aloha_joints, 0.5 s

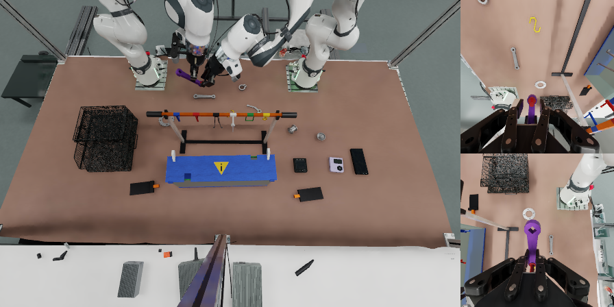R joints -13 -23 66 -120 11 98 135, 257 -151 329, -1 -26 -97, -100 0 1, 18. L joints -29 6 -37 -122 -30 157 -132, 257 -107 308, 0 -58 -82, 100 0 -1, 43. Camera 868 27 1050, -31 0 -95, -1 100 0
[-0.509, 0.106, -0.643, -2.135, -0.532, 2.741, -2.308, 0.49, -0.223, -0.398, 1.144, -2.088, 0.197, 1.716, 2.360, 0.21]

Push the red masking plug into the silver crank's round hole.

[-0.507, 0.113, -0.643, -2.128, -0.537, 2.734, -2.307, 0.04, -0.223, -0.398, 1.144, -2.090, 0.197, 1.716, 2.360, 0.00]
